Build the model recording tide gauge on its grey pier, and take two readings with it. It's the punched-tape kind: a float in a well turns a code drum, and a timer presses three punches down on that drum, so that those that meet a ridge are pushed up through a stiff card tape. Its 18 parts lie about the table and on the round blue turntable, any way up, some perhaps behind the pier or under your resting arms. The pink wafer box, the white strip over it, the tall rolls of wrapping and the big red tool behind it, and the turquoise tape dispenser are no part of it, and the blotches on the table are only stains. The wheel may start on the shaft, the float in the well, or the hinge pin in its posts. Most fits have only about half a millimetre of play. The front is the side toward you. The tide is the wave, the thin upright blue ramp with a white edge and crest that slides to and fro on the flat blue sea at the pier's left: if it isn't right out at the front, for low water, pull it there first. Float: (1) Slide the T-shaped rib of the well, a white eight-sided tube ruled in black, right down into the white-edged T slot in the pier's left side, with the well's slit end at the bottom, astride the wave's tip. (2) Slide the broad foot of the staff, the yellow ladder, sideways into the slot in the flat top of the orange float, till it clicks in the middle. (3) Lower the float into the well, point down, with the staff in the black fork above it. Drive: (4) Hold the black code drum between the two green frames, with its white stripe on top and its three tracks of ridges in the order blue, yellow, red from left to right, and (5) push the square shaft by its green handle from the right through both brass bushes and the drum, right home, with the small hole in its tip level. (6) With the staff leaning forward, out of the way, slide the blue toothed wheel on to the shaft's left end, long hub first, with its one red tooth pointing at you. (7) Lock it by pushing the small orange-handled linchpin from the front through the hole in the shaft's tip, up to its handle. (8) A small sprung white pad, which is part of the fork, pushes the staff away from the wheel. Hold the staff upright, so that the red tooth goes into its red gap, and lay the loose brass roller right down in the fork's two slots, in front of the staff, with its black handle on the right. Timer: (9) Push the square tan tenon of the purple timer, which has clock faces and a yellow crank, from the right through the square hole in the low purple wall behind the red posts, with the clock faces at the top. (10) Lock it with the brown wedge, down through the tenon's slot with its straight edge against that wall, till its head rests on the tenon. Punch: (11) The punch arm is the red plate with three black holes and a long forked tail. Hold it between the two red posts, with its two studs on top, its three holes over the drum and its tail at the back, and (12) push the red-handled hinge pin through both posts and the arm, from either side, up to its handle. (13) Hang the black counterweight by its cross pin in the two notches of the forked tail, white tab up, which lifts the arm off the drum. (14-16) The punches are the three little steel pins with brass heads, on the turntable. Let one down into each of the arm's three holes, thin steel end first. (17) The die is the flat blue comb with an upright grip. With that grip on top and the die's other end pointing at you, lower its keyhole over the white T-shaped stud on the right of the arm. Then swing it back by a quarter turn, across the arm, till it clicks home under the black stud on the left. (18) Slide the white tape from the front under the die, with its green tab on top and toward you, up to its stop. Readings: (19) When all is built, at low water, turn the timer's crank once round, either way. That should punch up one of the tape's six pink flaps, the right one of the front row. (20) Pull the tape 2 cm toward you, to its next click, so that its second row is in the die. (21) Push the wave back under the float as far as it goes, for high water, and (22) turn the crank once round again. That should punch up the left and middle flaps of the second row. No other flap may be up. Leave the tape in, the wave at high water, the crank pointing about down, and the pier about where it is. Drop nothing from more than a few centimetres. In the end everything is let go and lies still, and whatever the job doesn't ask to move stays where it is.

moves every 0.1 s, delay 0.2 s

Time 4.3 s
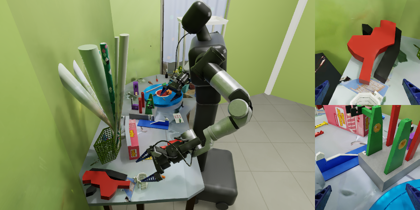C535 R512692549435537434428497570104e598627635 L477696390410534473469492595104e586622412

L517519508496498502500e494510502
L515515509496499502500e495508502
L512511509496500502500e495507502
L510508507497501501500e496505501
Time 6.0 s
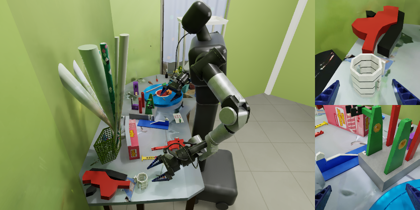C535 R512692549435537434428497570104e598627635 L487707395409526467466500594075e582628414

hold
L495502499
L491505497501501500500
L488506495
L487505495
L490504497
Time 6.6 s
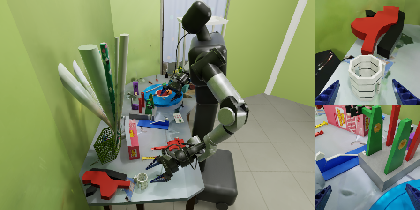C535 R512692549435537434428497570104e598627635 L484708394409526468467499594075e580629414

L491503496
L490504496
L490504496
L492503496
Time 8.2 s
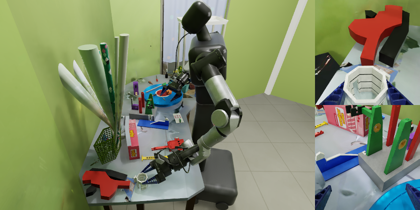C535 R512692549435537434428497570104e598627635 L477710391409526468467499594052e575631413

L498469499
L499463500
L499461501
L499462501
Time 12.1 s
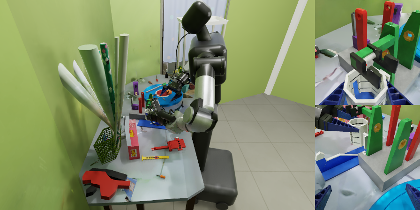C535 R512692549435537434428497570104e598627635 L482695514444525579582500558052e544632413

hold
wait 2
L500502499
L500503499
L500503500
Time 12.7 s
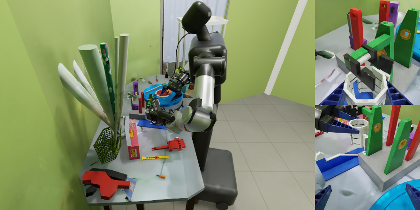C535 R512692549435537434428497570104e598627635 L482695514444525579582500557052e543632413

L500502501501501500490
L500502501
L500503500
L500503500
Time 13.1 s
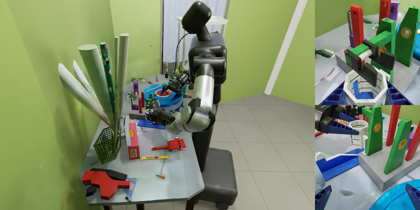C535 R512692549435537434428497570104e598627635 L482697514445525580582499557052e542632413

L500502501
L500501502
L500502501
L501503501
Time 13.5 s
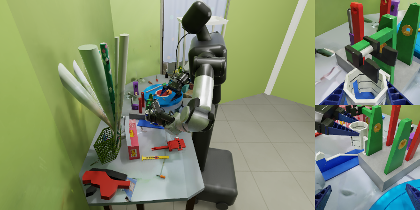C535 R512692549435537434428497570104e598627635 L482698514445525580582500557052e541632414

L500502501
L500503501
L500503501
L500502500
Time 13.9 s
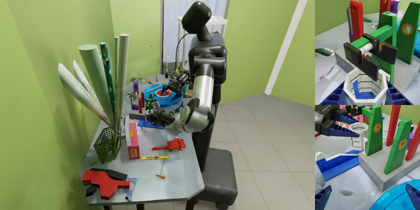C535 R512692549435537434428497570104e598627635 L482699514445525580582499557052e541633414

L500502500
L500503500
L500503500
hold
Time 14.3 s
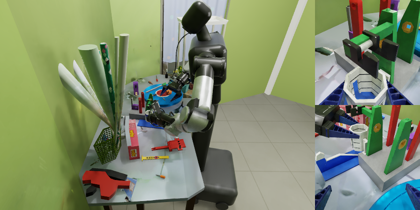C535 R512692549435537434428497570104e598627635 L482700514445525580582499557052e541633415

hold
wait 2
L500502500
L500503500
L500504500
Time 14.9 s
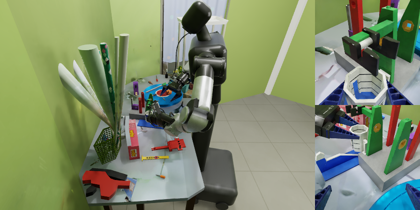C535 R512692549435537434428497570104e598627635 L482700514445525580582499557052e540634415

L500504500
L500503500
L500503500
L500504500
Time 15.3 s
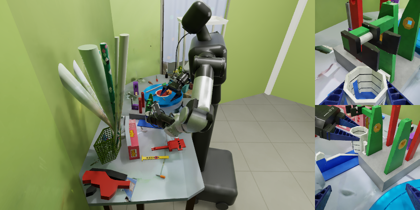C535 R512692549435537434428497570104e598627635 L482701514445525580582500557052e540634416

L500504500
L500504500
L500503500
L500503500
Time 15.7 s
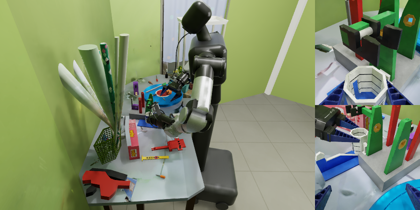C535 R512692549435537434428497570104e598627635 L482703514445525580582500557052e540635416

L500504501
L500504501
L500503500
L500503500
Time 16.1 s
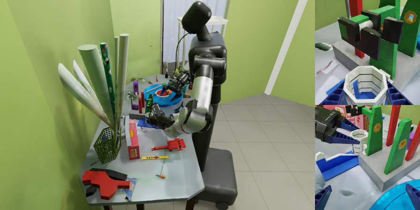C535 R512692549435537434428497570104e598627635 L482704514445525580582500557052e540636417

L500503501
L500503501
L500503500
L500503500
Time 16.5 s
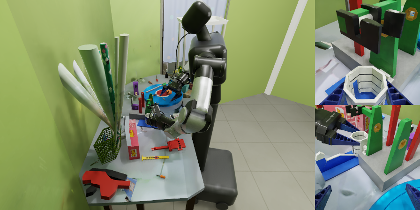C535 R512692549435537434428497570104e598627635 L482706514445525580582500557052e539636417

L500503501
L500503501
L500503500
L500503500
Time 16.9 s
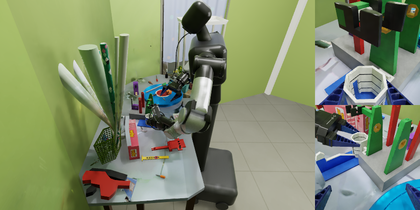C535 R512692549435537434428497570104e598627635 L482707514445525580582500557052e539637418

L500504500
L500503501
L500502501
hold
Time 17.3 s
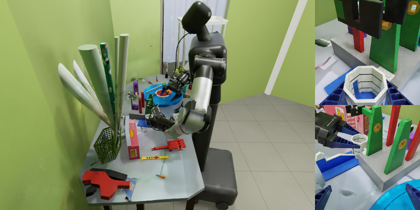C535 R512692549435537434428497570104e598627635 L482708514445525580582500557052e539638419

L500500500
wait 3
L500500500500500500517
L500500500500500500517
L500500500500500500514
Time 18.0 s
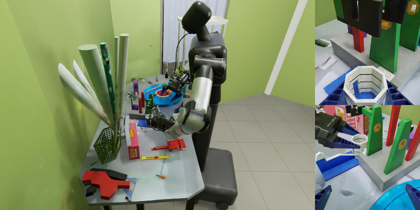C535 R512692549435537434428497570104e598627635 L482708514445525580582500557053e539638419

hold
hold
hold
hold
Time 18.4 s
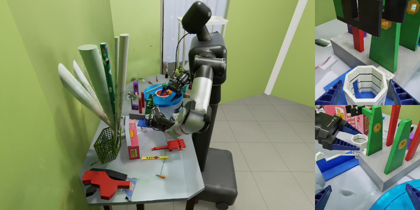C535 R512692549435537434428497570104e598627635 L482708514445525580582500557067e539637418

L503498495
L507497491
L510497489
L512489487
L513481485
L508474491
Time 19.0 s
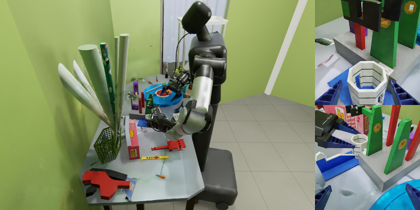C535 R512692549435537434428497570104e598627635 L485706509445525580582500557067e540634415

L503470498
L501481502
L501494502
hold
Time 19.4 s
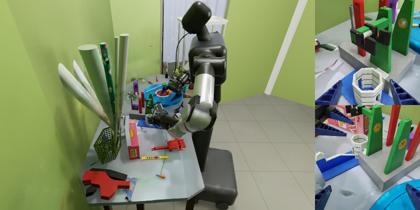C535 R512692549435537434428497570104e598627635 L487696507445525580582500557067e542627410

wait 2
L500500497501498499500e502500500
L495501489502493498500e504500499
L490503477504487496500e507500498
L488507464504481494500e511499497
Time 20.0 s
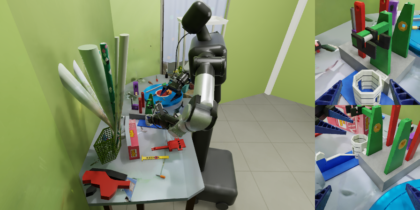C535 R512692549435537434428497570104e598627635 L486696505442524577579498561067e543627410

L487514450503476492500e514498496
L489519437501472492500e515498496
L494524425498469492500e515497496
L504529417495469491500e516497496
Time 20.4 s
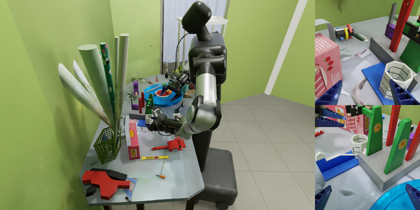C535 R512692549435537434428497570104e598627635 L479702481418529550548487587067e549626408

L514530415492470491500e516496497
L520527419490473492500e514496497
L525522430491477492500e512497498
L524516447492483493500e509497498
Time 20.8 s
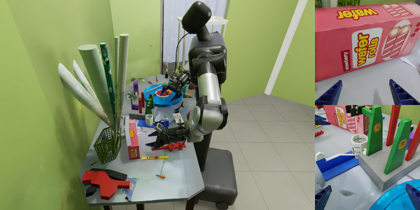C535 R512692549435537434428497570104e598627635 L485713447410543508506494600067e554625407

L516509468495490496500e505498499
L506502488498496499500e502499500
L502501497
hold
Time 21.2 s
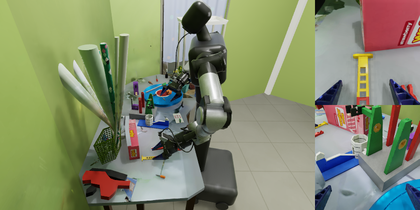C535 R512692549435537434428497570104e598627635 L490717435412548494493500600067e557624407

hold
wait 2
L500500499500500500471
L500500499500500500471
L500500500500500500484
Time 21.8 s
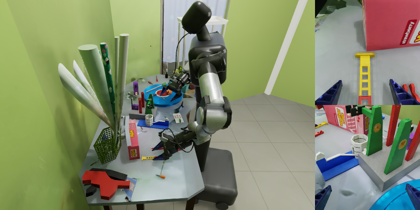C535 R512692549435537434428497570104e598627635 L490717435412548494493500600056e557624407

hold
hold
hold
hold
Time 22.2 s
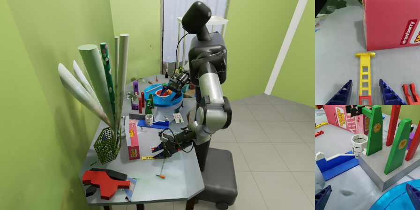C535 R512692549435537434428497570104e598627635 L490717435413548493493500600040e557624407

L499501500
L498501499
L497502500501500499500
L496502500
L495501499
L495501499
L495501499
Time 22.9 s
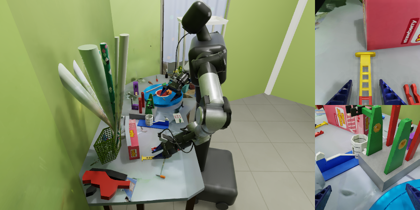C535 R512692549435537434428497570104e598627635 L489718435413549494493500600040e556624407

L495501500501500500500
L497501500
L497501499
L496501500
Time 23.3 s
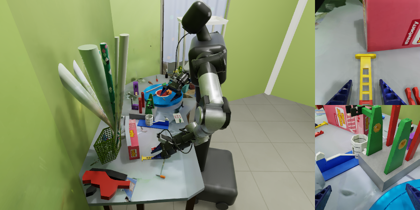C535 R512692549435537434428497570104e598627635 L488718435413549494493499600040e556624407

L495501500
L495501500
L495501500
L495502501
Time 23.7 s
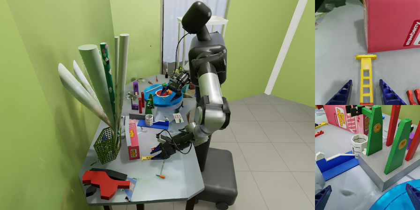C535 R512692549435537434428497570104e598627635 L487719434413549494493499600040e555625407

L496502501
L496502500
L496502500
L495501500
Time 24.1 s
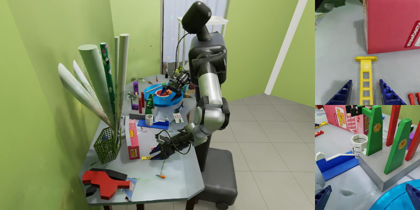C535 R512692549435537434428497570104e598627635 L486720434413549494493499600040e555625407

L496500500
L496501500
L496502500
L496501501
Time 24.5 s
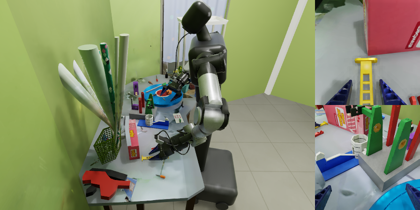C535 R512692549435537434428497570104e598627635 L485720434413549494493499600040e554626408

L496501501
L496502501
L495502500
L495501500
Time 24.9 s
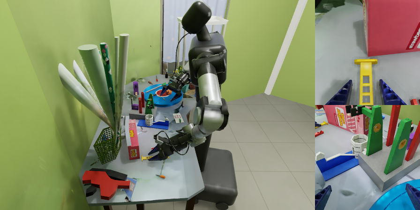C535 R512692549435537434428497570104e598627635 L484721434413549494493499600040e554626408

L495501500
L496502500
L496502500
L495501501
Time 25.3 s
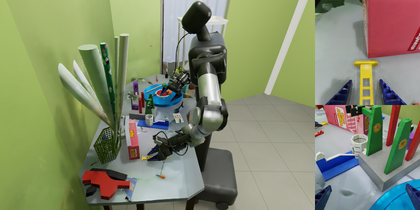C535 R512692549435537434428497570104e598627635 L483721434413549494493499600040e553627408

L495501501
L495502500
L497501500
L497501500
